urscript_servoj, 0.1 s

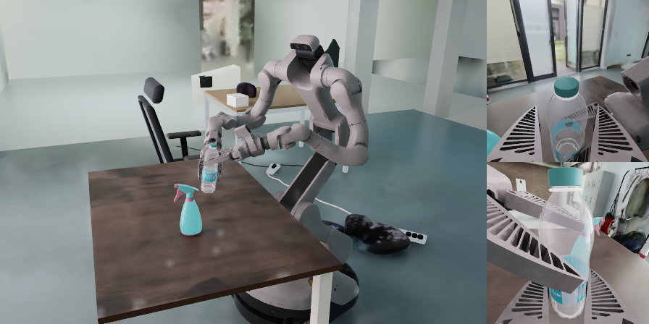R joints -69 -31 1 -129 9 -31 40, 505 -74 147, 61 67 -42, 77 -62 12, 73. L joints 58 22 19 -140 -12 51 -19, 499 -79 224, 63 -70 -33, -75 -66 -2, 102. Base. Camera 1506 1319 838, -61 -71 -34, -76 65 0
servoj([-1.2012, -0.5375, 0.0247, -2.2432, 0.1523, -0.5493, 0.7026]) # right
rq_move(100) # right
servoj([1.0145, 0.3825, 0.3360, -2.4503, -0.2096, 0.8915, -0.3369]) # left
rq_move(38) # left
set_base([0.000, 0.000, 0.0000])

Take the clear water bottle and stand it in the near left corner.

rq_move(111) # right
servoj([1.0109, 0.3863, 0.3360, -2.4461, -0.2096, 0.8878, -0.3405]) # left
rq_move(52) # left
set_base([0.000, 0.000, -0.0002])
